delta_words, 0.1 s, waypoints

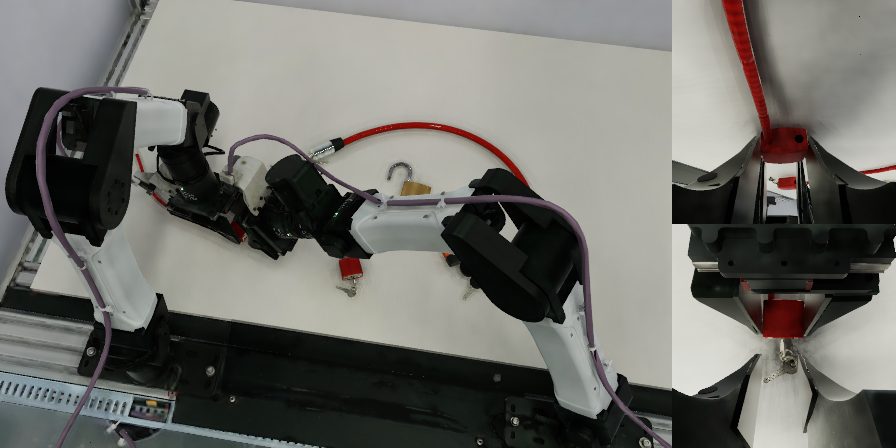R -121 838 451, -72 61 33, 42 0 91, 28. L -159 855 471, 16 98 -9, 42 2 91, 34. Camera 867, 1 87 49, 100 -1 0

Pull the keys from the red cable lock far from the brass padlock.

R left 18 up 3 away 8 tipaway 1 tipleft 2 close 1 L right 1 tipaway 0 close 34
